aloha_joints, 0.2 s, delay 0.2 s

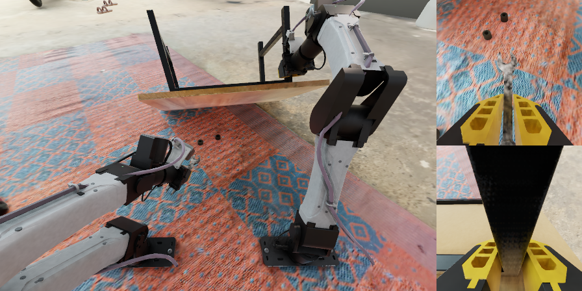R joints -7 124 136 -67 -8 -12, 531 -260 250, 58 8 -81, 14 -99 0, 21. L joints -19 53 19 -16 9 11, 229 114 58, 55 -36 -75, -55 -83 -1, 13. Camera -83 3 546, 66 -1 -75, -1 -100 0
[-0.339, 0.922, 0.329, -0.280, 0.164, 0.194, 0.14, -0.121, 2.168, 2.381, -1.178, -0.146, -0.212, 0.22]

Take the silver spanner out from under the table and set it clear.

[-0.409, 0.849, 0.247, -0.333, 0.281, 0.340, 0.00, -0.121, 2.168, 2.381, -1.178, -0.146, -0.211, 0.00]
